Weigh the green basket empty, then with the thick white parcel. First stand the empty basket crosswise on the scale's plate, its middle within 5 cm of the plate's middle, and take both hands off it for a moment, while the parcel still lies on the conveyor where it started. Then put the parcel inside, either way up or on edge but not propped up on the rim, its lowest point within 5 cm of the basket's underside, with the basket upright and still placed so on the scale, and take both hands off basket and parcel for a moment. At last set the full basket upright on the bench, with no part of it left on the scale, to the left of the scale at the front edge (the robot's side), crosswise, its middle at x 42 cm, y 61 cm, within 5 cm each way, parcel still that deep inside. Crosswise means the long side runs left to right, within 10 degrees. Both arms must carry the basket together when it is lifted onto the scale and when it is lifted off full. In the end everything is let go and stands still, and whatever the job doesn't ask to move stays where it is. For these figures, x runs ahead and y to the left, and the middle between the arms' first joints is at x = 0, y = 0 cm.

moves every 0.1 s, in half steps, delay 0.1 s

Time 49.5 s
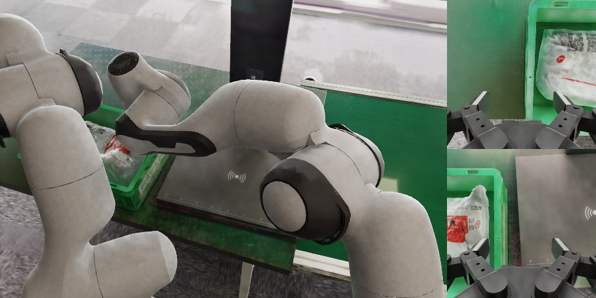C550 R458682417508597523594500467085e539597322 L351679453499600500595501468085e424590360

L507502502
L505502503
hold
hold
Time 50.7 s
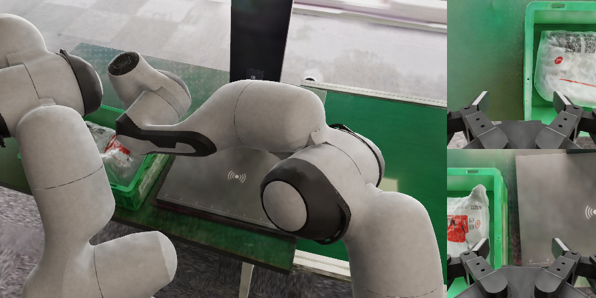C550 R458682417508597523594500467085e539597322 L352680453501600500594500467085e424590360

hold
hold
hold
hold
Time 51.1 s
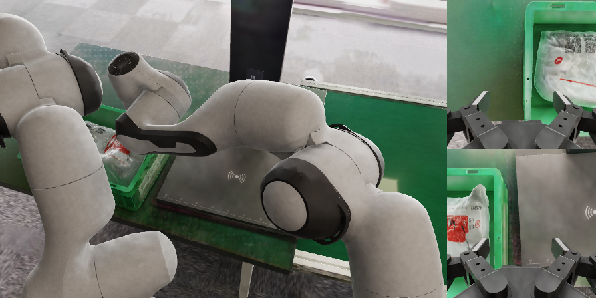C550 R458682417508597523594500467085e539597322 L352680453501600500594500467085e424590360

done
